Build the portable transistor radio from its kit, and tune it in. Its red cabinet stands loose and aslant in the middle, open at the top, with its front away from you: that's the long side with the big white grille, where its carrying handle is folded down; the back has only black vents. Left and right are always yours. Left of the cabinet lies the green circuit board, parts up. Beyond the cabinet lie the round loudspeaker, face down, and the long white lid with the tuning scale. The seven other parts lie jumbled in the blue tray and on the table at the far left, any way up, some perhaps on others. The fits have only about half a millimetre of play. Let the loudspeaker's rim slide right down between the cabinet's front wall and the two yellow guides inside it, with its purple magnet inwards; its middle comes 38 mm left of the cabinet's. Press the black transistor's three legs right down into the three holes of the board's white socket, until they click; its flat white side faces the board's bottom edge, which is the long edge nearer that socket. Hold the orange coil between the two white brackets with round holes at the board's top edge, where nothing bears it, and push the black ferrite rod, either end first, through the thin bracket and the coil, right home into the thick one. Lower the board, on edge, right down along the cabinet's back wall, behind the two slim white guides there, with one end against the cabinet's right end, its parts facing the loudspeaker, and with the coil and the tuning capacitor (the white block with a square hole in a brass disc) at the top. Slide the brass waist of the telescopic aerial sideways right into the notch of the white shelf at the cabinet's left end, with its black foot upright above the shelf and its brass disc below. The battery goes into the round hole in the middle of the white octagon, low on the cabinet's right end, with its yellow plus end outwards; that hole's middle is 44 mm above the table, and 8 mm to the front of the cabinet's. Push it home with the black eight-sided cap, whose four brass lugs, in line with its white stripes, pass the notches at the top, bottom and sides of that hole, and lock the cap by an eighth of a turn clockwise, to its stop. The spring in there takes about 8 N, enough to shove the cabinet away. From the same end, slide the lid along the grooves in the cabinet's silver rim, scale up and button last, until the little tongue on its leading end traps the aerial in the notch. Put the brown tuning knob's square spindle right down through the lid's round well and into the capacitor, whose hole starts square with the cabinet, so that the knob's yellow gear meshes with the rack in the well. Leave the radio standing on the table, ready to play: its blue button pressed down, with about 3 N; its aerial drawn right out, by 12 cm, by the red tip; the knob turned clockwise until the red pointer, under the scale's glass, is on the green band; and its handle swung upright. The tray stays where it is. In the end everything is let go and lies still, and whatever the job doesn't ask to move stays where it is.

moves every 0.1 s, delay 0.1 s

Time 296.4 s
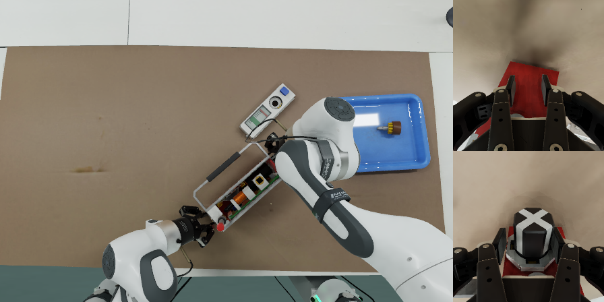C584 R533709267478595476568497427052e582591182 L483709220560579514442530576036e399582142

R508500504 L506494503
R508500504 L506494503
R508500504 L506494503
R507500503 L505495503
R505500502 L505495503
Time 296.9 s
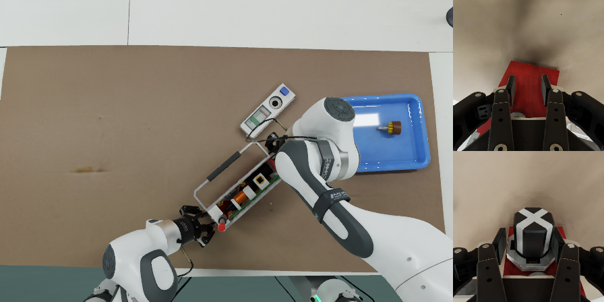C584 R534709267478595477567497426053e582591182 L483708220560579514442530576036e399582142

R503500501 L504496502
L504496502
L503497501
R503488503 L502498501
R505477506 L502499500
